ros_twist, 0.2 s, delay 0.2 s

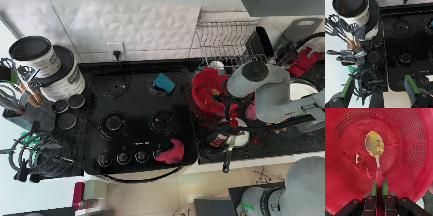R 457 -385 98, 25 -13 -96, -5 -99 12, 13. L 352 333 469, 49 0 -87, -3 -100 -1, 91. Camera 75 -15 790, 47 -9 -88, -10 -99 5

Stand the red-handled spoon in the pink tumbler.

right_twist: {linear: {x: -0.001, y: -0.001, z: -0.002}, angular: {x: 0.00, y: 0.00, z: 0.00}}
right_gripper: {position: 0.000}
left_twist: {linear: {x: 0.000, y: 0.000, z: 0.000}, angular: {x: 0.00, y: 0.00, z: 0.00}}
left_gripper: {position: 0.091}
